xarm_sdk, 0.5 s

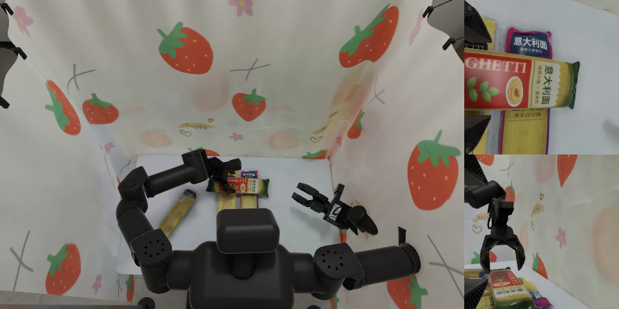R 385 -223 190, 50 86 0, 0 0 -100, 108. L 450 30 69, 3 -49 -87, -100 -6 0, 91. Camera -83 27 1333, 48 1 -88, 4 -100 1
right.set_servo_cartesian([385.2, -223.0, 190.5, -90.1, -0.1, -30.1])
right.set_gripper_position(850)
left.set_servo_cartesian([450.1, 30.4, 68.5, 179.8, -29.4, -86.6])
left.set_gripper_position(718)

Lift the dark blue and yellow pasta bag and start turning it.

right.set_servo_cartesian([380.1, -188.6, 189.2, -90.1, -0.1, -30.1])
right.set_gripper_position(847)
left.set_servo_cartesian([424.0, 80.1, 98.1, 180.0, -30.0, -67.1])
left.set_gripper_position(652)
